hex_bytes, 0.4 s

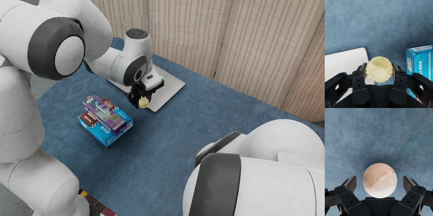R 209 902 319, -16 98 7, -38 0 -92, 85. L -78 865 696, -1 100 -1, -79 -1 -61, 45. Camera 943, 0 79 61, 100 0 0

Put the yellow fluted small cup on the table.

7CE7FC7078008008000029DC93D83B7FE7FB6F8A5F
